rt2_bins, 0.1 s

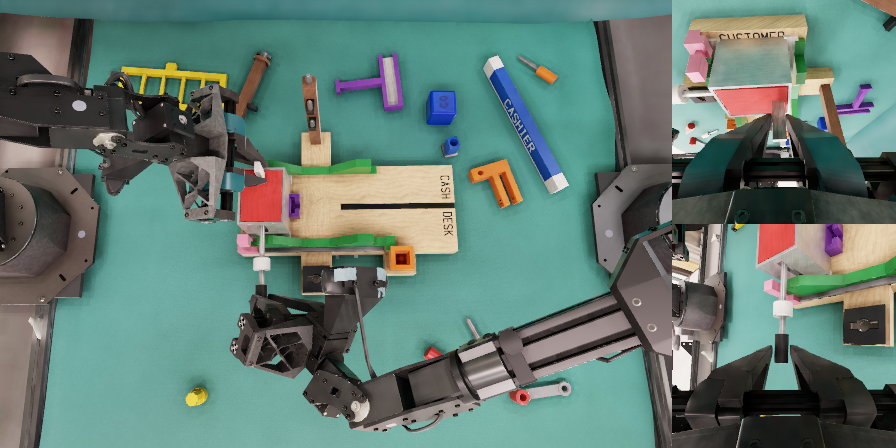R -103 105 82, 52 60 -60, 5 -73 -68, 14. L 61 115 120, 6 -48 -88, 100 0 7, 13. Camera -130 10 673, 22 0 -98, 0 -100 0

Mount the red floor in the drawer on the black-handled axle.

0 127 128 128 128 128 129 255 128 128 128 128 128 128 255
